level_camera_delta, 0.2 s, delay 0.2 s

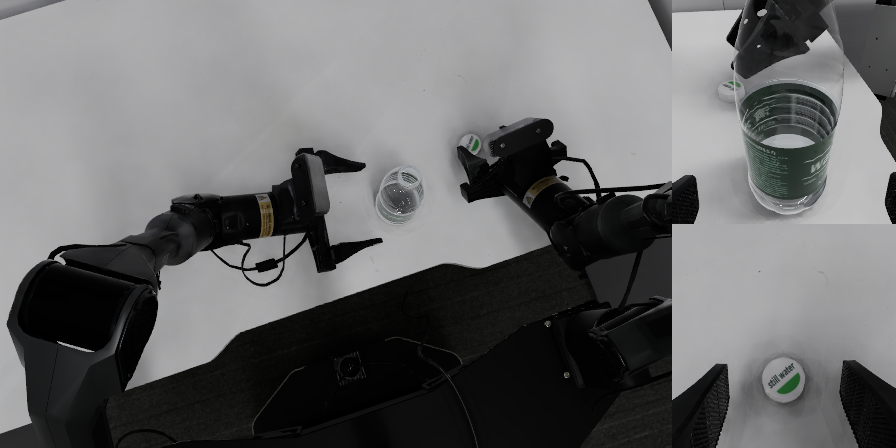R 208 806 256, -33 65 68, 90 1 43, 59. L 35 799 171, 91 37 18, 19 -1 -98, 98. Camera 864, 0 98 18, 100 0 0

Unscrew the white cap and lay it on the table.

R506481490499500499501 L471484494499500502501
